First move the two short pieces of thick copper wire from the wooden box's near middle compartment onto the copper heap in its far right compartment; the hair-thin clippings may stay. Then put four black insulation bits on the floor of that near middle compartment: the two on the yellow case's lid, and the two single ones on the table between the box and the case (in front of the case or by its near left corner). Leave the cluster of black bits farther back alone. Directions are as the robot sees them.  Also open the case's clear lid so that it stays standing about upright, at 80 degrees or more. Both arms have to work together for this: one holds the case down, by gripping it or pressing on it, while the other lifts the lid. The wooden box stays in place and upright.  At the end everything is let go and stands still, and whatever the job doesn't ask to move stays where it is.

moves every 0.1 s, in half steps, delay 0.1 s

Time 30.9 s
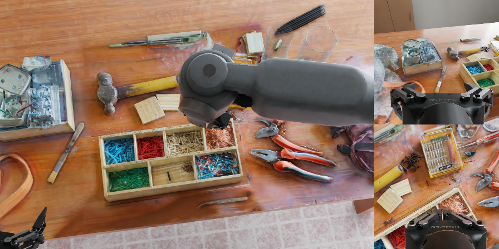C569 R508730327502599515597502475004e594646310 L419707291512554584599498488102e439661143

R434514400500458500496e450488520
R438524406500458500496
R461552436500474498496
R481574464500492500496
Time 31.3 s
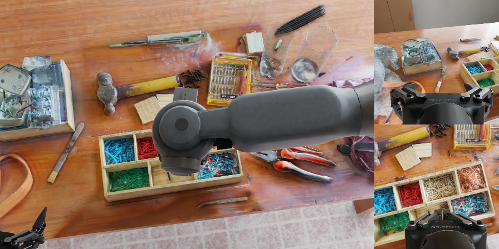C569 R498735313498599516600502496004e588647312 L419707291512554584599498488102e439661143

R499568486
R503548494e490502501
R500526500e489488507
R502514502
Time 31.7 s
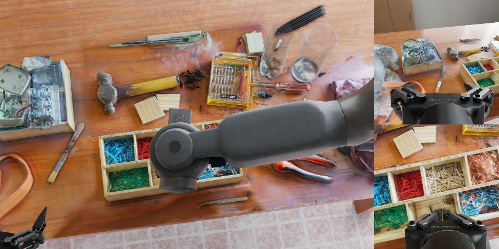C569 R498745311499599515600502496004e585650312 L419707291512554584599498488102e439661143

R500506500500500498514
R500504500500500498508
R498502500500500500506
hold
